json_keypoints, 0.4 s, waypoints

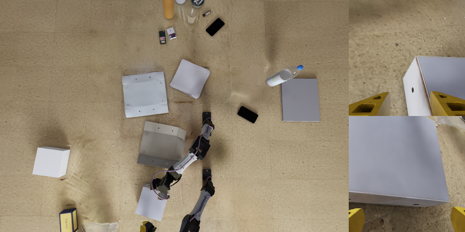R 381 242 134, 50 67 -56, 85 -23 48, 75. L 480 496 122, 74 -51 -43, -41 -86 32, 36. Camera 264 -196 1237, 0 -8 -100, -100 -1 0
{"right": {"points": [321.1, 162.2, 201.0, 340.7, 253.1, 111.4, 421.2, 231.1, 157.3]}, "left": {"points": [390.3, 558.1, 173.2, 468.1, 472.4, 130.8, 491.1, 520.2, 113.2]}}

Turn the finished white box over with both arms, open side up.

{"right": {"points": [318.5, 164.1, 165.0, 338.5, 254.5, 75.1, 418.6, 232.6, 121.0]}, "left": {"points": [394.8, 574.6, 138.6, 472.9, 489.5, 95.7, 495.6, 537.2, 78.5]}}
